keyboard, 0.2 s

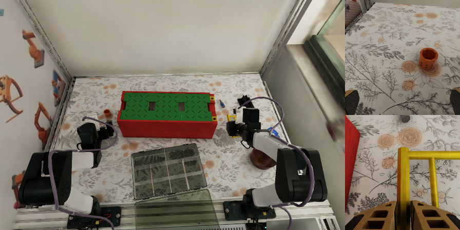R 292 829 477, -12 76 63, 99 12 5, 13. L -347 814 472, -23 43 87, 97 1 25, 93. Camera 879, 1 84 54, 100 -1 0

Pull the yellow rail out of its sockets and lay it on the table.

R> f6 s1 x13
